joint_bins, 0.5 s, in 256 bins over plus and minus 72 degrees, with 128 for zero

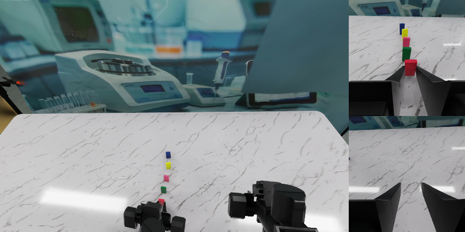R joints -5 63 37 -15 1 0, 326 -252 130, 75 -8 -66, -9 -100 1, 35. L joints -40 94 23 40 -24 -17, 327 41 42, 86 -19 -47, -19 -98 4, 16. Camera 110 -18 704, 69 2 -72, 0 -100 -2

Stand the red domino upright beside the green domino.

128 128 128 128 128 128 105 127 134 125 137 126 128 31
